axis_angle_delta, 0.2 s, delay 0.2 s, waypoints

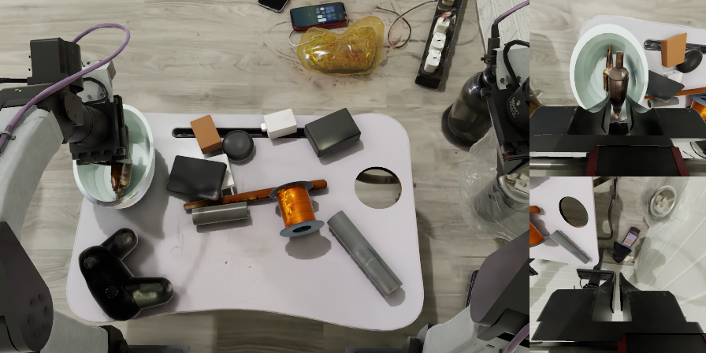R 270 -332 193, 7 1 -100, 12 -99 0, 6. L 333 249 91, 34 -6 -94, 7 -99 9, 27. Camera -8 -36 833, 38 5 -92, 1 -100 -5

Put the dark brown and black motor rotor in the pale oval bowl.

right position: 0.0 0.0 0.0; rotation: -0.80 0.30 -0.51 0.6
left position: 0.1 0.1 -3.7; rotation: 0.47 -0.70 0.54 1.2; gripper: 0.0
